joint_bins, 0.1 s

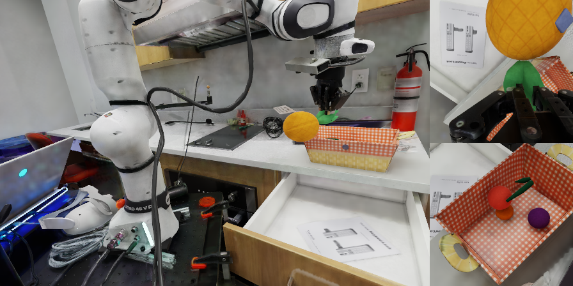R joints 2 0 6 -118 10 120 -13, 545 110 386, 1 16 -99, -28 95 15, 13. Camera 275 -532 527, -10 95 -28, 99 7 -12

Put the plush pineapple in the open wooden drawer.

127 124 127 120 124 130 124 1
